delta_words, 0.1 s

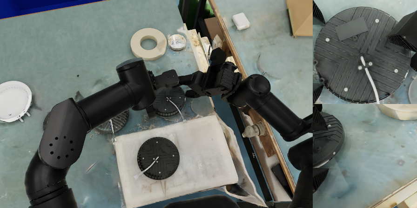R 94 859 402, -54 82 20, 77 58 -28, 63. L -30 891 346, 10 99 4, 33 1 -94, 94. Camera 889, 0 93 37, 100 0 0

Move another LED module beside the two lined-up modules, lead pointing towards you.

R left 13 up 4 near 16 tipleft 1 close 2 L up 2 away 1 cw 6 tipright 1
